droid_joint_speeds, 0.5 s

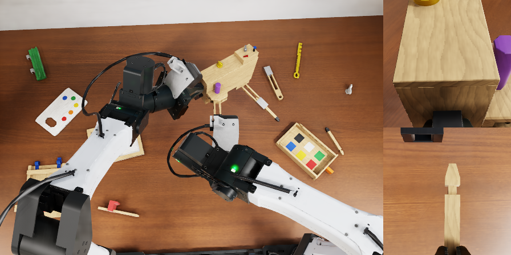R joints 54 85 70 -62 28 54, 242 -55 178, 50 -11 -86, -8 -99 9, 7. L joints -19 97 65 -2 36 22, 405 1 196, 42 -79 -45, -88 -48 1, 14. Camera 27 32 896, 37 -2 -93, -5 -100 0

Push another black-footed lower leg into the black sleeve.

[0.00, 0.00, 0.01, -0.01, -0.01, 0.00, 1.00, 0.00, 0.00, 0.00, 0.00, 0.00, 0.00, 1.00]
